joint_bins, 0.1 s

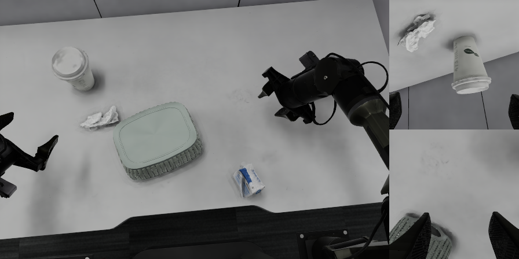R joints 7 98 -68 18 55 46, 346 -206 129, 15 28 -95, -73 -62 -30, 52. L joints 32 76 -36 -69 45 -62, 317 328 174, 70 -33 -63, 52 84 14, 99. Camera 99 -2 859, 26 -2 -96, -9 -100 0

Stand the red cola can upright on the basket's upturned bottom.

126 123 132 123 124 116 157 128 128 128 128 128 128 255
